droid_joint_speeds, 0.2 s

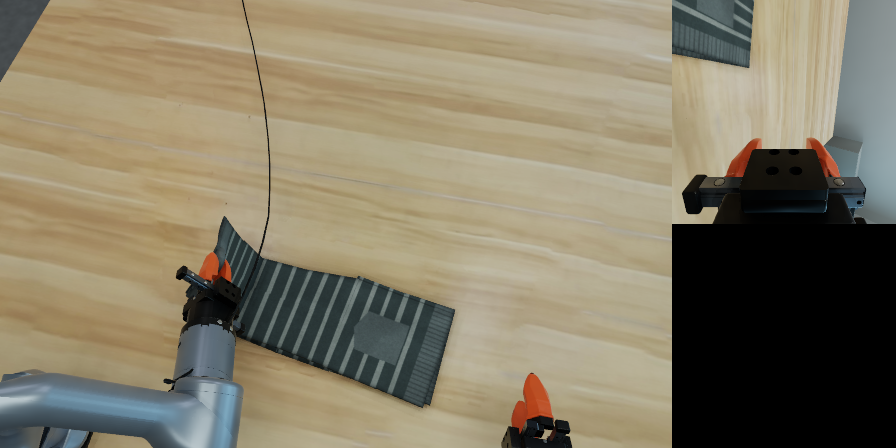R joints 107 93 -49 68 -55 26, 154 -222 184, 84 4 -53, 53 1 85, 45. L joints -82 106 -61 63 62 -60, 246 203 177, 85 25 -46, 16 71 69, 12. Camera 28 -7 918, 38 8 -92, 20 -98 0

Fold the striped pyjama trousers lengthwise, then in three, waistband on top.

[0.00, 0.00, 0.00, 0.00, 0.00, 0.00, 0.50, -0.09, 0.25, -0.28, 0.33, 0.02, -0.17, 1.00]
